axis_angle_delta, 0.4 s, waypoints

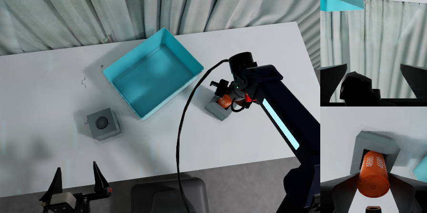R 445 -226 130, 12 -6 -99, 50 87 1, 46. L 246 269 260, 100 7 -6, -7 100 -6, 96. Camera 245 42 827, 26 -2 -96, -9 -100 0

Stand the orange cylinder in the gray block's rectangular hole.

right position: 0.0 0.0 -0.1; rotation: 0.25 0.71 0.66 0.2; gripper: 6.8
